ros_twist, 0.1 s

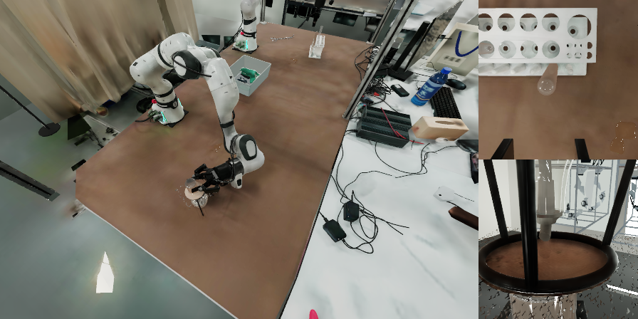R 509 -926 176, -46 -87 18, 88 -48 -3, 45. L 493 688 232, 0 -1 -100, 25 -97 1, 50. Camera 857 -1136 850, -30 50 -81, 87 50 -1

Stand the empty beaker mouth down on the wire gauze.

right_twist: {linear: {x: 0.000, y: 0.000, z: 0.000}, angular: {x: 0.00, y: 0.00, z: 0.00}}
right_gripper: {position: 0.005}
left_twist: {linear: {x: 0.000, y: 0.000, z: 0.000}, angular: {x: 0.00, y: 0.00, z: 0.00}}
left_gripper: {position: 0.050}
